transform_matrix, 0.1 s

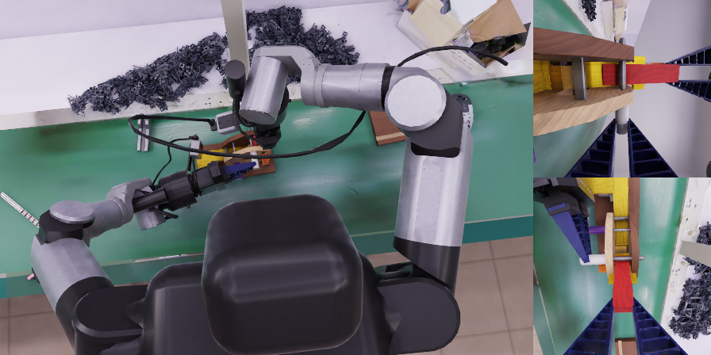R 385 -44 194, 0 7 -100, 100 6 0, 24. L 325 -3 122, 28 -96 -1, 2 -1 100, 16. Camera 82 -11 1159, 20 -2 -98, -11 -99 0
right matrix: -0.058 0.998 0.000 0.385 0.996 0.057 0.069 -0.044 0.069 0.004 -0.998 0.194; gripper: 0.024
left matrix: 0.959 0.021 0.283 0.325 0.284 -0.008 -0.959 -0.003 -0.017 1.000 -0.014 0.122; gripper: 0.016

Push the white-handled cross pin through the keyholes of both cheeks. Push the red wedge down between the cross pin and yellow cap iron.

right matrix: -0.057 0.998 0.000 0.385 0.995 0.057 0.076 -0.043 0.076 0.004 -0.997 0.187; gripper: 0.000
left matrix: 0.958 0.021 0.285 0.325 0.285 -0.009 -0.959 -0.003 -0.017 1.000 -0.015 0.122; gripper: 0.000
